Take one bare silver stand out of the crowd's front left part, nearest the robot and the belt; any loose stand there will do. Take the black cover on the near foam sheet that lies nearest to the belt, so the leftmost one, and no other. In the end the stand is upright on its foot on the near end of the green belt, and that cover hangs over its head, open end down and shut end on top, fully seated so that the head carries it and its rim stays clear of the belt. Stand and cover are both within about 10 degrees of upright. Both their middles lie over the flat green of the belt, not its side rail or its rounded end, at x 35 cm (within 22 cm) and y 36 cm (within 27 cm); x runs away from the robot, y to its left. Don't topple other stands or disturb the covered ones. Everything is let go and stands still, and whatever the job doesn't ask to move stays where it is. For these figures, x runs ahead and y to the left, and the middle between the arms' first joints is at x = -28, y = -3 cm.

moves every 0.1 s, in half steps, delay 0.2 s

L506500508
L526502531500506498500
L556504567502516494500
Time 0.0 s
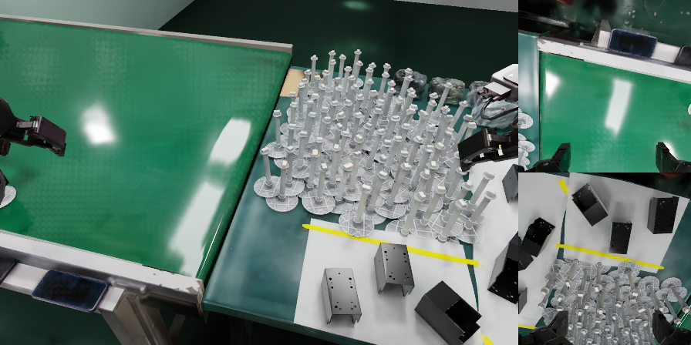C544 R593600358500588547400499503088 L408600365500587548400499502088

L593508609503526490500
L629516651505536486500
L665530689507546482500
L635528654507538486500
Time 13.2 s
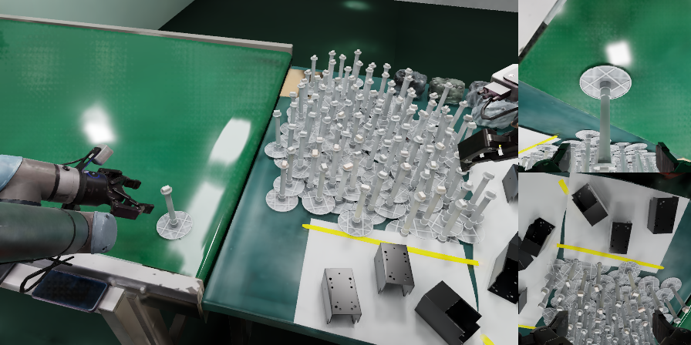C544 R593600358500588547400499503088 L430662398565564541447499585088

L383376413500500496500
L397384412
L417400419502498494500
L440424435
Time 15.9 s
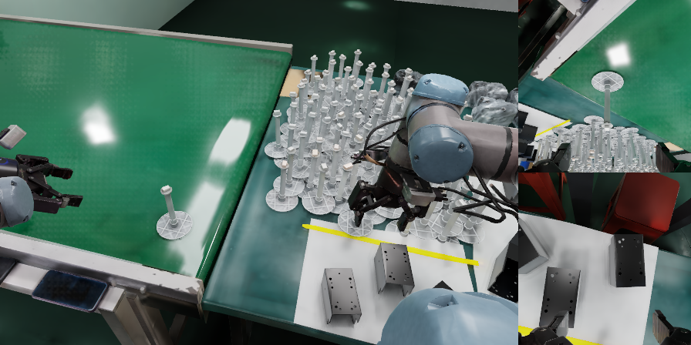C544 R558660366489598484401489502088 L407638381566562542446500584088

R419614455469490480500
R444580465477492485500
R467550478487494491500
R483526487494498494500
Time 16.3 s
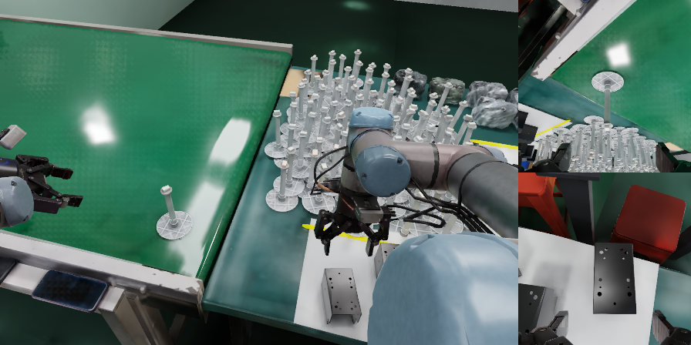C544 R546676361499595468400498498088 L407638381566562542446500584088

R492514494
R496508496
R498504498
hold
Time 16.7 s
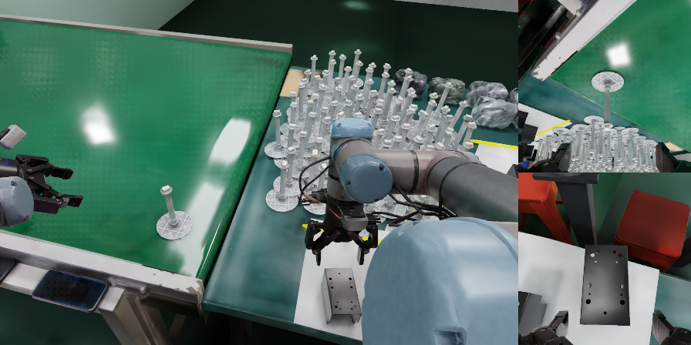C544 R545678360501594466400500497088 L407638381566562542446500584088

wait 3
R502508496
R501516490
R503524486500502500493
R503530484500504500493
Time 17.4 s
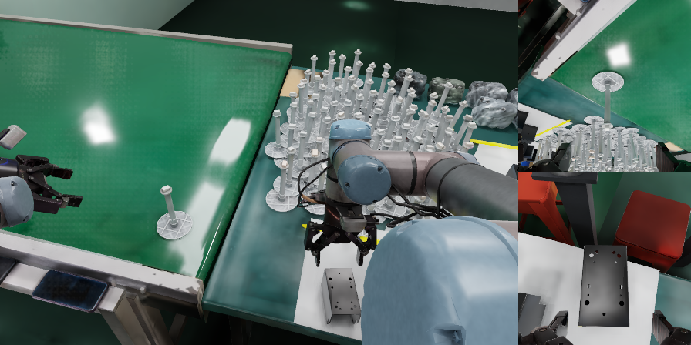C544 R545679359501594466400500497088 L407638381566562542446500584088

R505532482500504500493
R505534482
R505534480
R505534480
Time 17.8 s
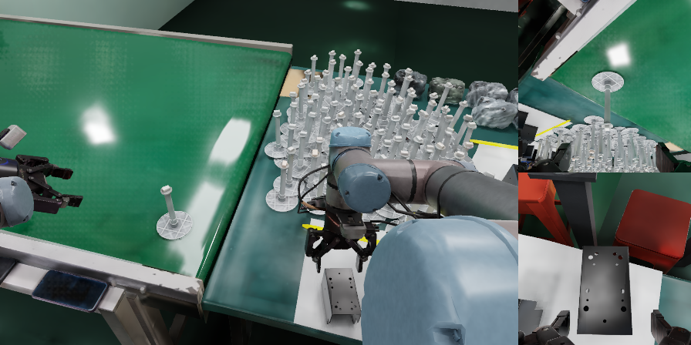C544 R545683357501594466400500498080 L407638381566562542446500584088

R505534480
R503536480
R503534482
R503530484
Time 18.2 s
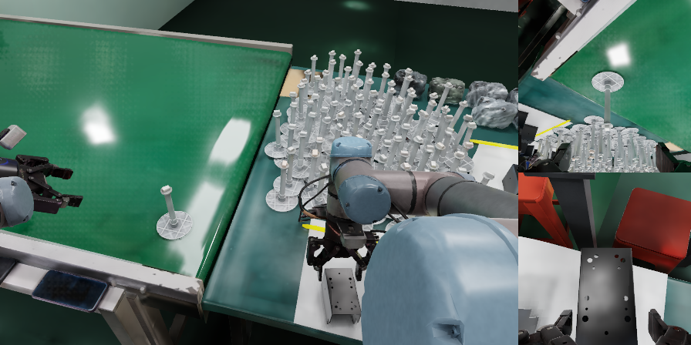C544 R545687355501594466400500499081 L407638381566562542446500584088

R503526486500500500489
R503520490500500500489
R504514494500500500460
R504508496500500500460
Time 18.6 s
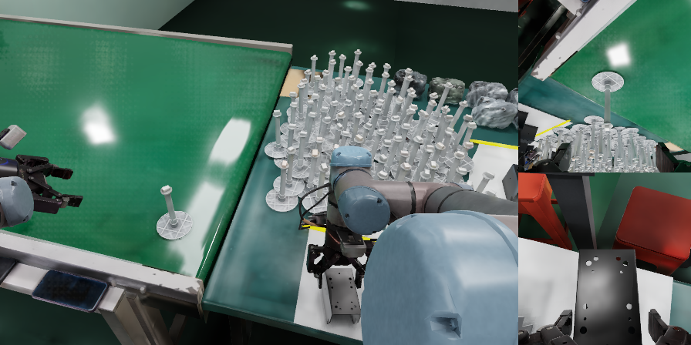C544 R546691353501594466400500499078 L407638381566562542446500584088

R502504498500500500460
R502500500500500500460
R502496500500500500460
R500492500500500500460
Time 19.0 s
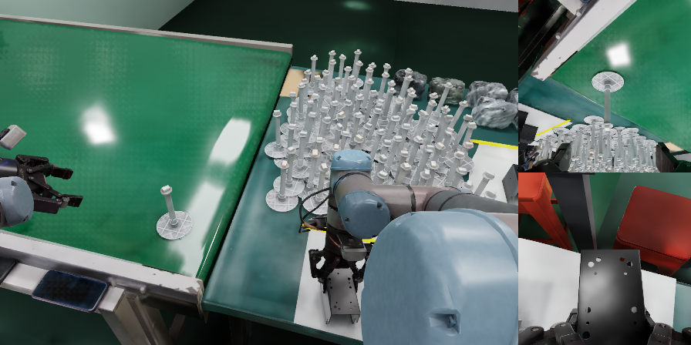C544 R546691352501594466400500499064 L407638381566562542446500584088

R500482500512500501460
R500472502524500501490
R496464502534500502490
R494462500542502502490
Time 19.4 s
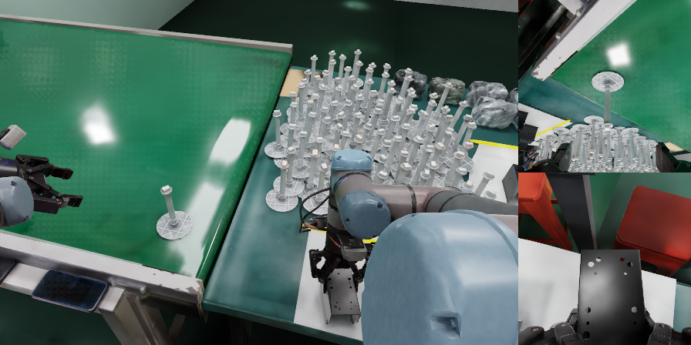C544 R546690352501595470400500499064 L407638381566562542446500584088

R490460499546502501490
R488460497548500501490
R484460495550500501490
R482462493550500501490
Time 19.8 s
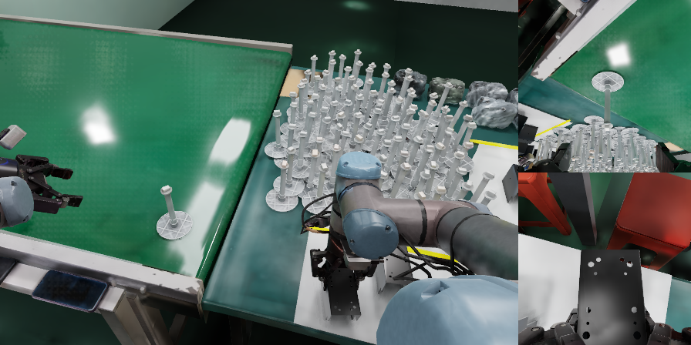C544 R545686352500599485400500499064 L407638381566562542446500584088

R479462491550500501490
R479462491550500501490
R484470493538500500490
R488478497526500500490
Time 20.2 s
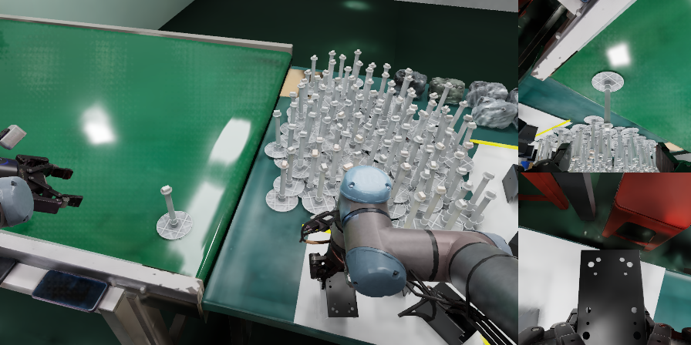C544 R543681351500600508400500499063 L407638381566562542446500584088

R492486498516500499490
R496492500508500500490
R498496500
hold
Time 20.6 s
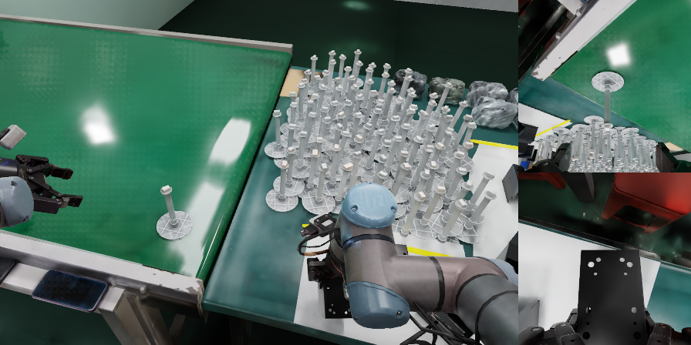C544 R542679351500599516400500499063 L407638381566562542446500584088

hold
hold
hold
hold
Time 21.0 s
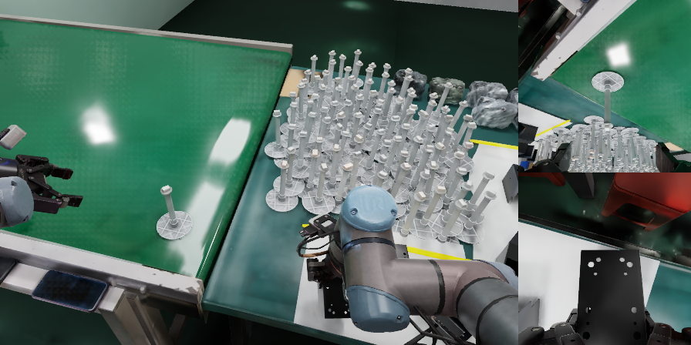C544 R542679351500598518400500499063 L407638381566562542446500584088

hold
R496496508502498500490
R488488527506496500490
R471474558516492501490
R450458595526486500490
R424440631538480502490
R391424661548474503490
R359408683556470505490
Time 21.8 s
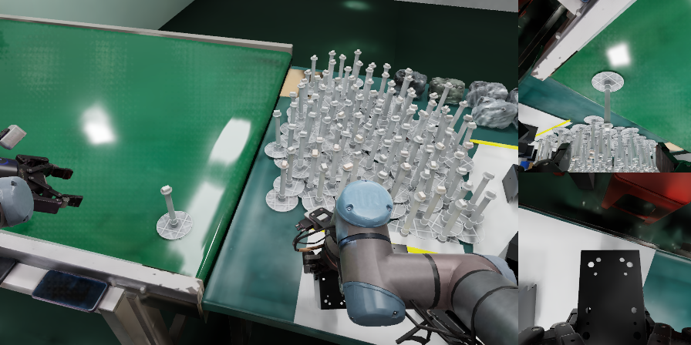C544 R537675361499596527400500494063 L407638381566562542446500584088

R325396693563466508490
R357418649551474507490
R332412642553472511490
R306406634557470515490
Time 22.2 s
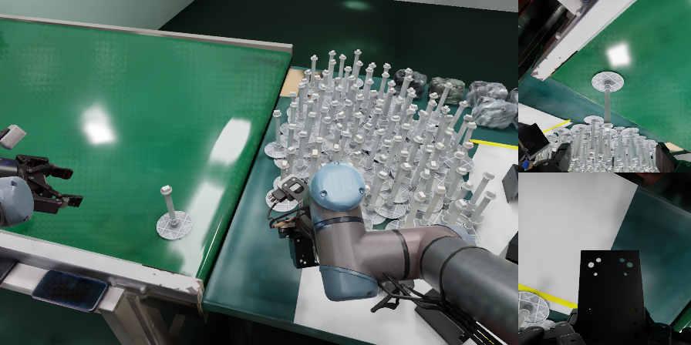C544 R519663382492587548402501481063 L407638381566562542446500584088

R340424602545476511490
R311414597551472515490
R289410585553470519490
R260402574557466523490
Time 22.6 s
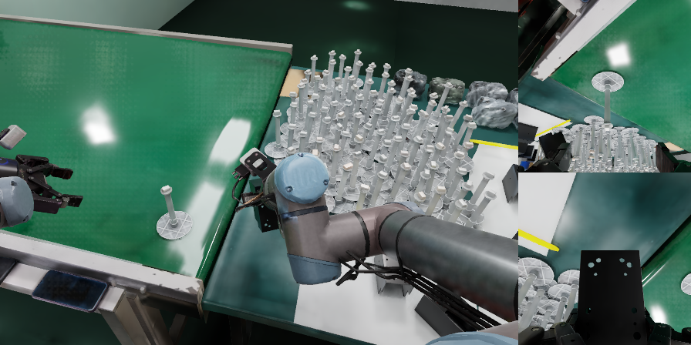C544 R501655395483576562404501472063 L407638381566562542446500584088

R307424554545472519490
R300426534545472521490
R305430516543472523490
R302432502543472523490
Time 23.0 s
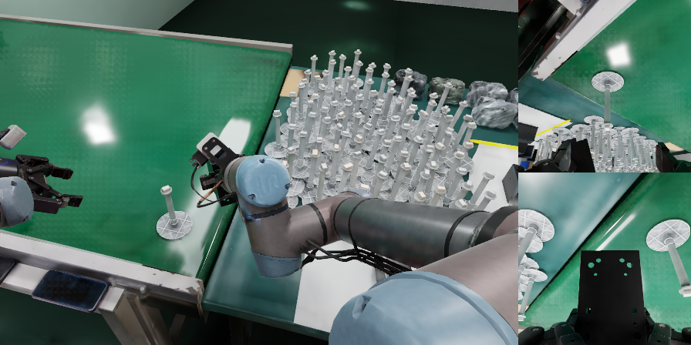C544 R476644403468560574408501460063 L407638381566562542446500584088

R313438489541474524490
R341450483535478522490
R381464483525484517490
R423478487517490511490
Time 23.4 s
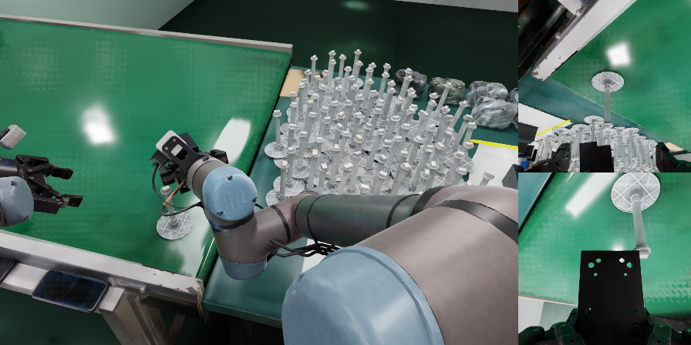C544 R452636404455542578413500450063 L407638381566562542446500584088

R455488491508494506490
R478494495504498504490
R490498499
R496500500
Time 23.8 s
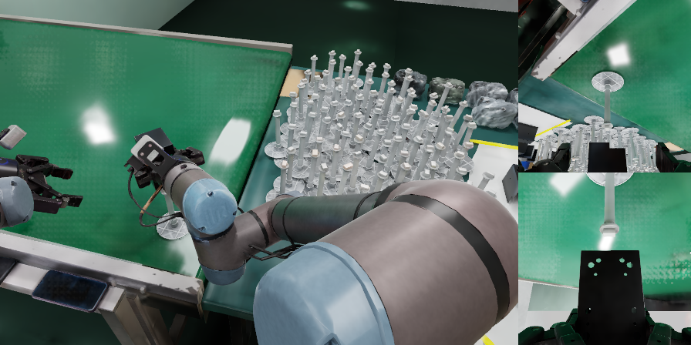C544 R444633402450535579416500446063 L407638381566562542446500584088

hold
hold
hold
hold
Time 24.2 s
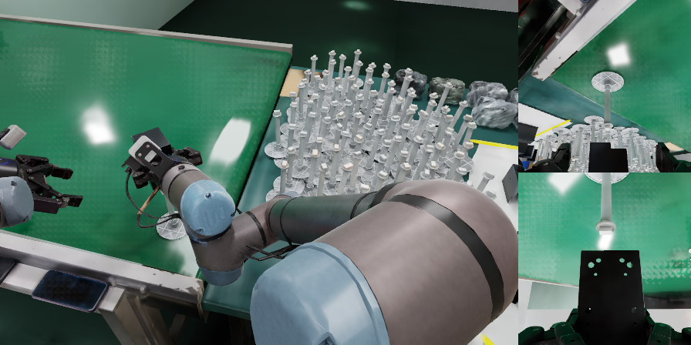C544 R443633402450534579415499447063 L407638381566562542446500584088

hold
R498520502
R496574508
R495640512
R497698510
R502724504
R506700498
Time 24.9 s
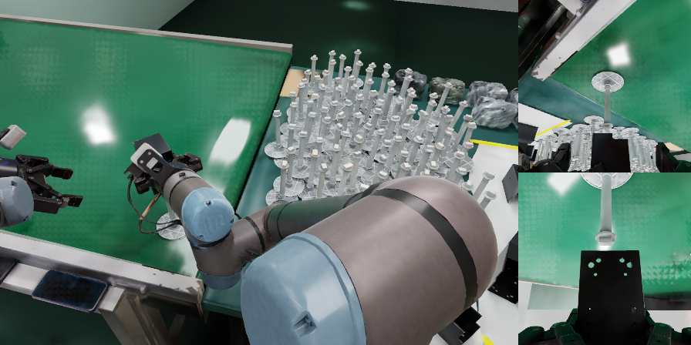C544 R442643403450534579415499447063 L407638381566562542446500584088

R508644496
R508588494
R506548496
R504524498
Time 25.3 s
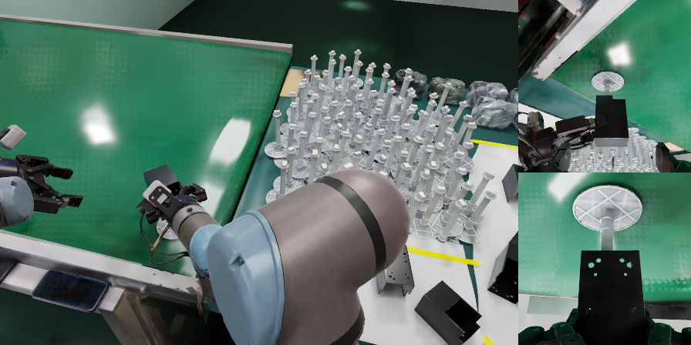C544 R442665403450534579415499447063 L407638381566562542446500584088

R502512500
R502506500
hold
hold
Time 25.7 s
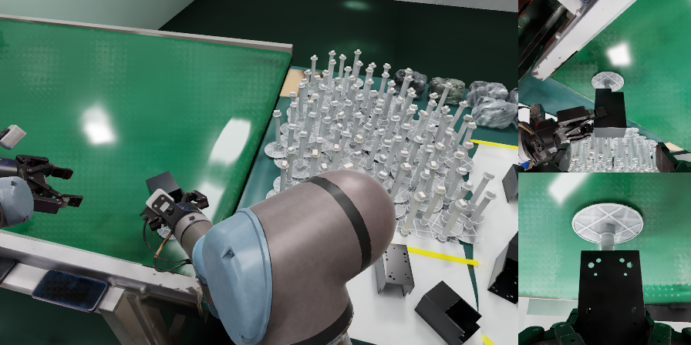C544 R443668403450534579415499447063 L407638381566562542446500584088

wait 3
R500500500
R500504500
R500504500
R500506500
R500506500502500498520
R500504500502500498520
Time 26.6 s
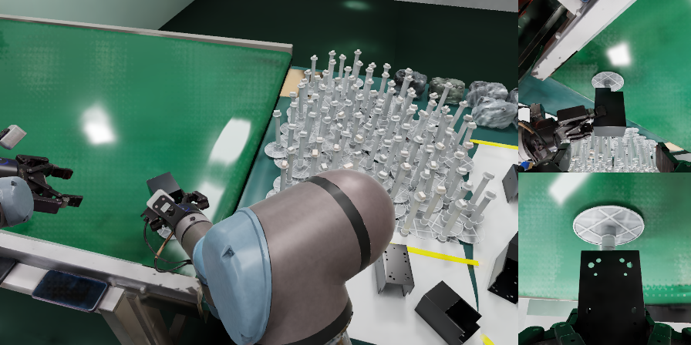C544 R443669403450534579415499447063 L407638381566562542446500584088

R506496492498500496524
R509488485496500496524
R513480477492500494524
R514472473490498495512
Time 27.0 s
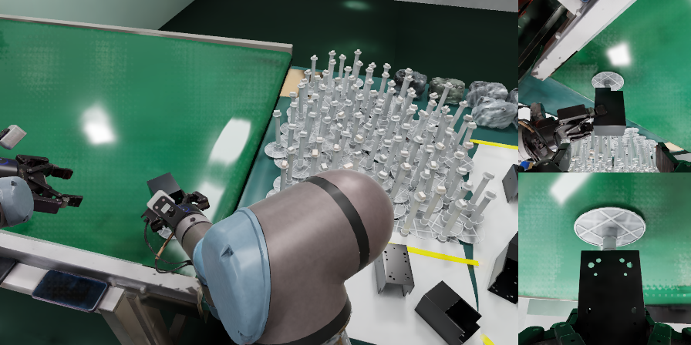C544 R444669402450536579415500447080 L407638381566562542446500584088

R516472471490500493500
R518470469488500493500
R518470469490500493500
R520470469488500493500
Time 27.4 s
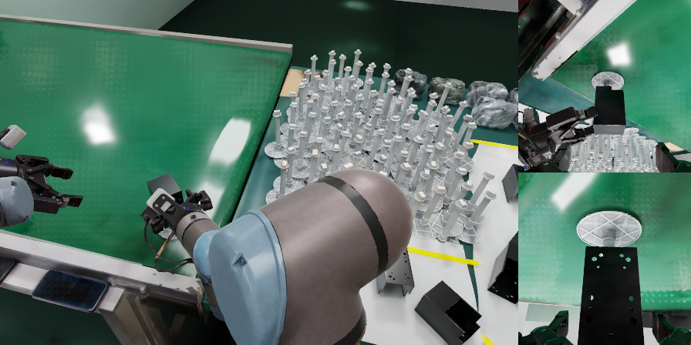C544 R445666400451540577416500446087 L407638381566562542446500584088

R518470469490500493500
R518470467488500493500
R518470467490500493500
R518470467488500493500
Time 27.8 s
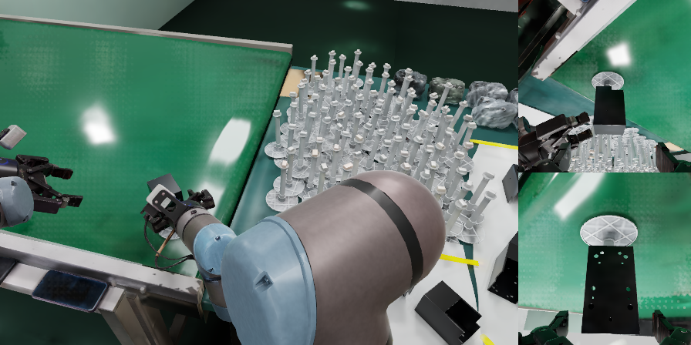C544 R448663396452546575416500447087 L407638381566562542446500584088

R515476475492500494500
R509482481494500496500
R505490490
R502494494
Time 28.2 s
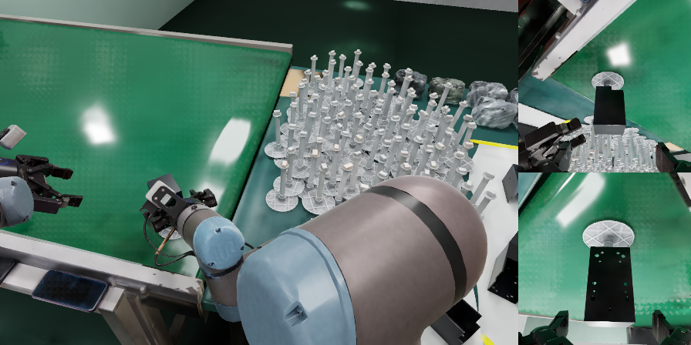C544 R450660393454550573416500447087 L407638381566562542446500584088

R500496496
R500496498
hold
hold
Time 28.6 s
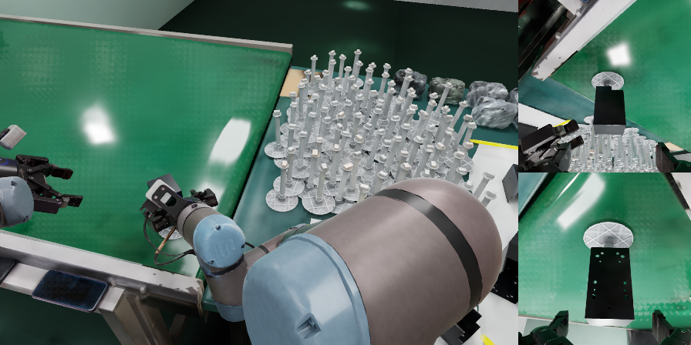C544 R450659392454550573416500447087 L407638381566562542446500584088

hold
hold
hold
hold
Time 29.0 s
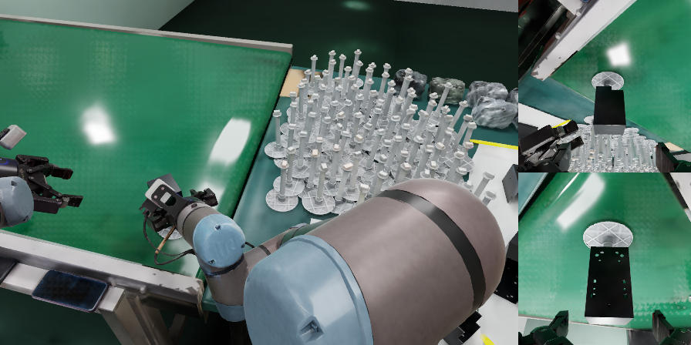C544 R450659392454550573416500447087 L407638381566562542446500584088

hold
hold
hold
hold
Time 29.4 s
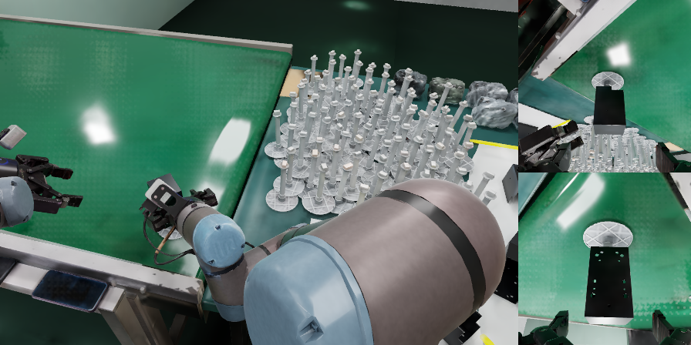C544 R450659392454550573416500447087 L407638381566562542446500584088

hold
hold
hold
hold
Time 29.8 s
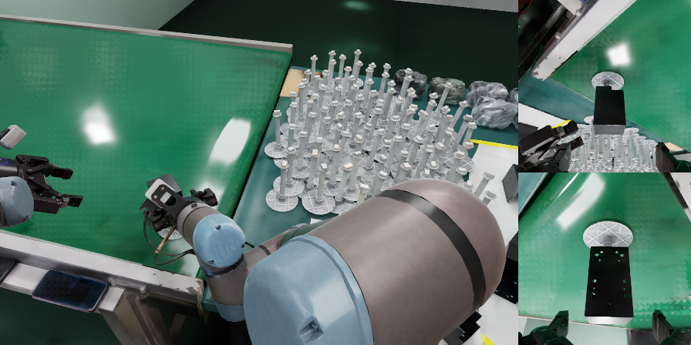C544 R450659392454550573416500447087 L407638381566562542446500584088

hold
hold
hold
hold
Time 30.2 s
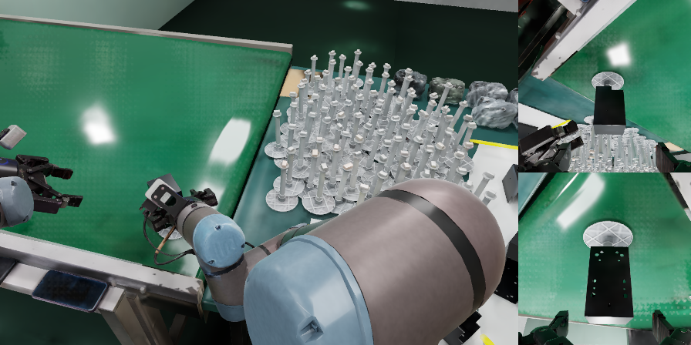C544 R450659392454550573416500447087 L407638381566562542446500584088

done
